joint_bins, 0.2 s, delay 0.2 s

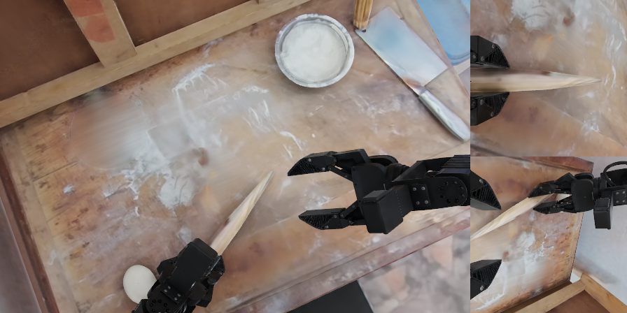R joints -22 -85 72 -127 -15 0 7, 289 -143 205, 32 69 -64, 93 -11 35, 65. L joints 20 17 -30 -117 -32 45 -39, 261 27 44, 30 -48 -82, -87 -50 -2, 32. Camera 188 5 1090, 21 -9 -97, -39 -92 0

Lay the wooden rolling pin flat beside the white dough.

128 128 128 128 128 128 128 153 125 131 125 133 137 126 136 0
